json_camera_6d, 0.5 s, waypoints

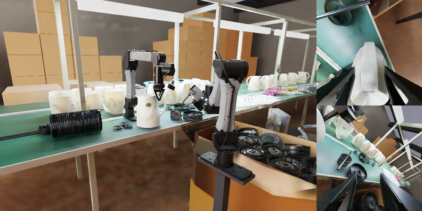R 231 -42 1118, -19 -22 96, 70 -72 -3, 52. L 2 -50 1186, -1 97 25, 10 25 -96, 64. Camera 418, 0 -97 -24
{"right": {"position": [0.231, -0.042, 1.118], "rotation": [-0.692, -0.660, -0.291, 0.697, -0.717, -0.030], "gripper": 0.052}, "left": {"position": [0.002, -0.050, 1.186], "rotation": [0.995, -0.013, 0.097, 0.097, 0.253, -0.963], "gripper": 0.064}}

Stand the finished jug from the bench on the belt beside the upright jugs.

{"right": {"position": [0.231, -0.043, 1.118], "rotation": [-0.700, -0.654, -0.287, 0.689, -0.724, -0.032], "gripper": 0.053}, "left": {"position": [0.003, -0.050, 1.186], "rotation": [0.996, -0.023, 0.091, 0.094, 0.244, -0.965], "gripper": 0.025}}
